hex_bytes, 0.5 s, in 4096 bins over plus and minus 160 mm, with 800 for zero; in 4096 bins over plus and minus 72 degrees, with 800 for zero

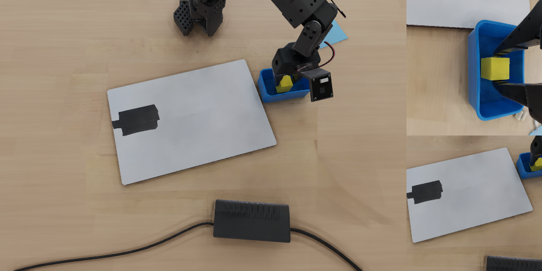R 172 413 248, 0 100 -2, -98 0 -17, 25. Camera 444, 1 95 31, 100 -1 0

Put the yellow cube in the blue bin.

76B8885A67E57DD803ACB
